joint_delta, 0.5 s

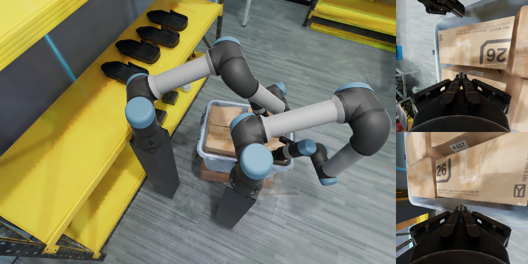R joints -237 -18 106 27 76 107, 285 -329 -192, -2 48 -88, 22 -85 -47, 1. L joints -234 -20 66 22 102 -72, 458 -249 -151, 4 -43 -90, -25 87 -43, 1. Camera -393 -201 1076, 45 21 -87, 43 -90 0

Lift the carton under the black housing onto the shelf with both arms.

R500500500500500501499 L485549468465493498499
